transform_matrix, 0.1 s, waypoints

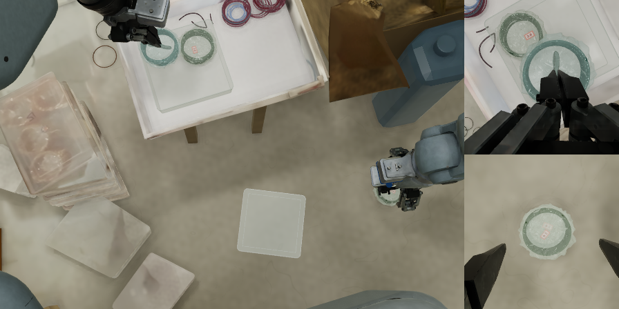R 250 -358 96, 1 0 -100, 99 -15 1, 87. L 558 51 438, -15 -31 -94, -89 45 -1, 3. Camera 139 45 1330, 22 -6 -97, -29 -96 0
right matrix: 0.152 0.988 0.011 0.250 0.988 -0.152 0.003 -0.358 0.004 0.011 -1.000 0.096; gripper: 0.087
left matrix: -0.426 -0.892 -0.149 0.558 -0.836 0.451 -0.312 0.051 0.345 -0.009 -0.938 0.438; gripper: 0.003

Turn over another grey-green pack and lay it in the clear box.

right matrix: 0.153 0.988 0.006 0.246 0.988 -0.153 -0.001 -0.364 0.000 0.006 -1.000 0.089; gripper: 0.088
left matrix: -0.450 -0.879 -0.157 0.567 -0.827 0.477 -0.298 0.053 0.336 -0.004 -0.942 0.434; gripper: 0.000
